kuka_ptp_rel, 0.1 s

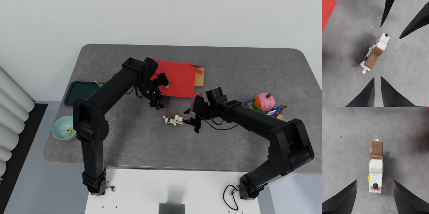R joints 25 91 53 -17 -35 -42, 298 -60 89, 17 72 -68, 97 -23 0, 43. L joints -28 110 101 -71 28 42, 320 49 148, -9 -48 -87, -93 -26 24, 5. Camera -137 34 872, 53 2 -85, 3 -100 -1

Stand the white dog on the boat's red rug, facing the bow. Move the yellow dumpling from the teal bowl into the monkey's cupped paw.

R: PTP_REL {A1 1.94, A2 2.39, A3 2.68, A4 -1.25, A5 2.18, A6 0.90}
R: GRIP(49.2)
L: PTP_REL {A1 1.00, A2 -1.86, A3 -1.69, A4 -0.02, A5 -0.92, A6 -1.72}
L: GRIP(15.0)
